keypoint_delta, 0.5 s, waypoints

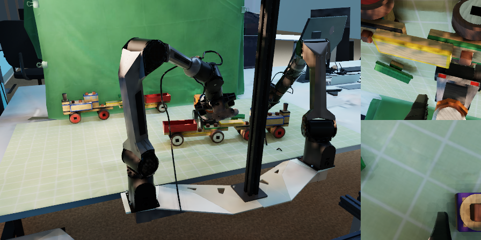R 401 459 1325, -37 87 33, 66 0 75, 57. L 131 361 1011, 17 75 64, -96 28 -7, 72. Camera 499, 0 36 93, 100 0 0

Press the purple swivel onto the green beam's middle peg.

R488521507496500496502500503 L500500500496502500504499500
